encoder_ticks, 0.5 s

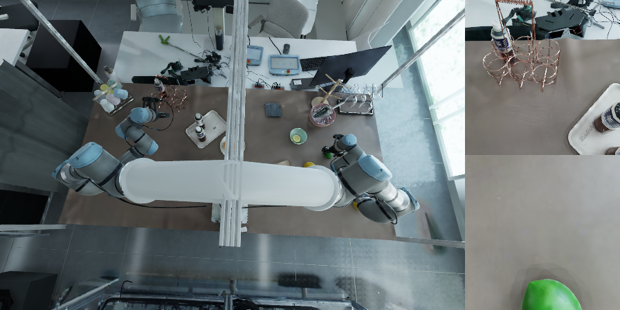R joints 64 -102 84 -48 128 51, 398 -752 36, 0 0 -100, -28 -96 0, 81. L joints -63 -91 -134 -96 -109 -48, 498 465 386, 50 0 -87, -1 -100 0, 88. Camera -142 -11 1583, 31 0 -95, 4 -100 1
2773,888,3009,1502,3508,2632,81,1329,1015,518,960,805,1505,88

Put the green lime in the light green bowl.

2758,898,2983,1529,3501,2649,77,1329,1015,518,960,805,1505,87
